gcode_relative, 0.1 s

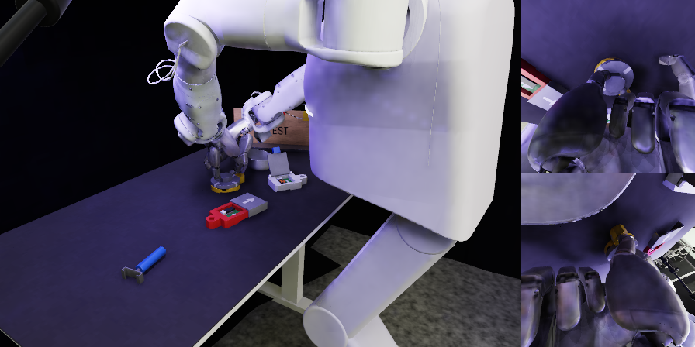R 522 -37 27, -14 32 -94, -92 -39 0, 94, tips -57 -45 199, -58 -152 199, -21 -78 99, -1 -80 94, 19 -83 88. L 478 26 38, 26 1 -97, 3 -100 -1, 37, tips -33 80 200, -33 129 201, -12 79 104, 7 80 96, 27 82 87. Camera -261 777 498, 57 -72 -40, -78 -62 0

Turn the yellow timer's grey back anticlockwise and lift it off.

T1 G91 G1 X0.0 Y0.0 Z0.0 A0.0 B0.0 C0.0 S95.0
T2 G91 G1 X-0.1 Y0.4 Z0.1 A0.0 B0.4 C3.8 S28.7
